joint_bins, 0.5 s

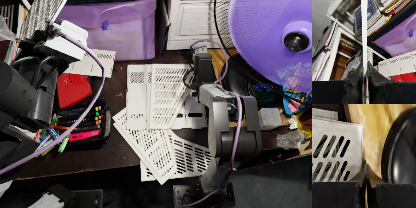R joints -1 111 58 10 22 -21, 451 -315 38, 67 -40 -63, -4 -86 50, 0. L joints -33 63 83 -20 -33 45, 327 153 476, 100 0 -1, -1 -70 -71, 5. Camera 29 -64 821, 37 -2 -93, -5 -100 0

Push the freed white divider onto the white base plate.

138 131 129 126 135 136 0 128 128 128 128 128 128 0
